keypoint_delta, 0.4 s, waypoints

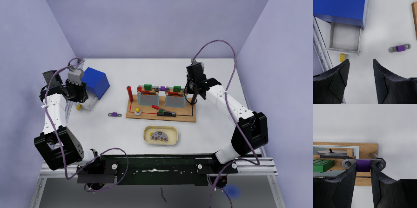R 196 770 546, 5 73 69, 100 -2 -6, 24. L -384 762 498, 18 71 68, 96 1 -28, 43. Camera 942, 0 86 50, 100 0 0

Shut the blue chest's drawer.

R500502500509500500488500502 L406607498532485494530487514
